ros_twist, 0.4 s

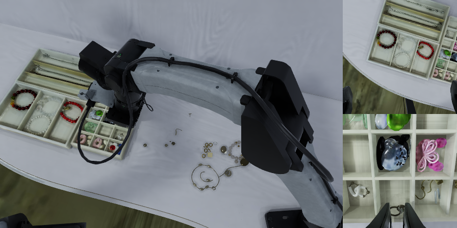R 282 111 45, 6 17 -98, 95 -32 0, 14. L 273 360 300, 44 1 -90, 1 -100 0, 98. Camera 8 27 608, 44 -5 -90, -6 -100 3

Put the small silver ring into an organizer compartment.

right_twist: {linear: {x: -0.001, y: -0.001, z: 0.000}, angular: {x: 0.00, y: 0.02, z: 0.00}}
right_gripper: {position: 0.011}
left_twist: {linear: {x: 0.000, y: 0.000, z: 0.000}, angular: {x: 0.00, y: 0.00, z: 0.00}}
left_gripper: {position: 0.098}
